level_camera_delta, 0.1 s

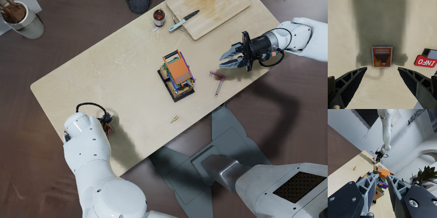R 213 673 288, -93 15 -34, -34 -70 63, 18. L -282 866 72, -11 98 14, -79 0 -62, 77. Camera 903, 0 99 17, 100 0 0

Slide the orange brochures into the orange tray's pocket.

R500500500500500500499 L500511501500500500501
